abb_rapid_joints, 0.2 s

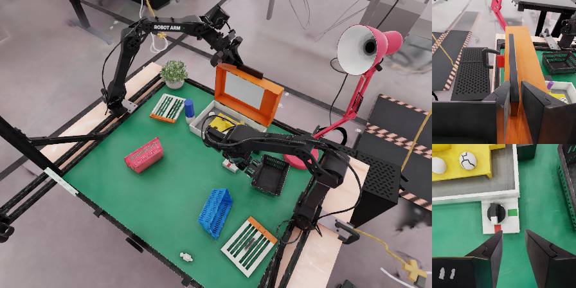R joints 4 94 66 -57 22 99, 45 -153 109, 36 10 -93, -8 -99 -14, 21. L joints 54 120 106 -27 50 30, 359 36 253, -6 -91 -40, -100 3 8, 11. Camera -389 -344 914, 46 31 -83, 55 -83 0
T_ROB_R: MoveAbsJ [3.7,94.1,66.2,-57.3,21.6,99.3], vmax, fine, tool0;
T_ROB_R: g_MoveTo 21.5;
T_ROB_L: MoveAbsJ [54.5,120.3,105.6,-26.7,50.1,29.7], vmax, fine, tool0;
T_ROB_L: g_MoveTo 10.9;

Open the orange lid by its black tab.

T_ROB_R: g_MoveTo 21.7;
T_ROB_L: MoveAbsJ [55.5,123.9,111.0,-30.8,52.3,29.4], vmax, fine, tool0;
T_ROB_L: g_MoveTo 10.2;
